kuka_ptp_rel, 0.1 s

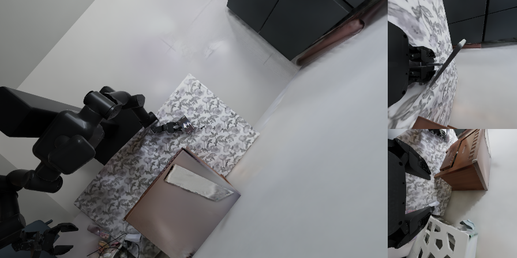R joints 49 -30 -87 -146 -50 63 53, 268 -452 434, 75 29 -59, 36 -93 1, 82. L joints 0 20 -41 -50 38 -52 58, 354 418 24, 67 71 -21, 73 -68 -1, 11. Camera 463 351 1589, -3 5 -100, 81 59 0

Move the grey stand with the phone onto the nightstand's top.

L: PTP_REL {A1 1.10, A2 1.29, A3 -0.28, A4 -1.56, A5 -0.23, A6 -0.09, A7 -0.06}
L: GRIP(0.0)
